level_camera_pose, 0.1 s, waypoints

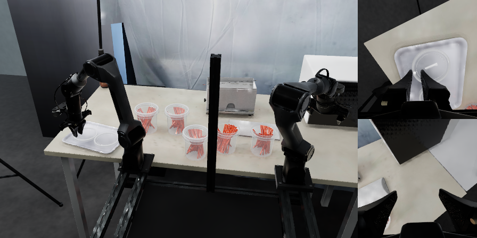R 574 644 1089, 38 81 44, 76 0 -65, 100. L -451 794 1197, -6 100 5, 56 -1 83, 20. Camera 836, 0 52 86, 100 0 0
R643661522538581544576500435100 L387698549494600505556499583020

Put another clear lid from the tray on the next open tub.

L386699549493600504556500583020
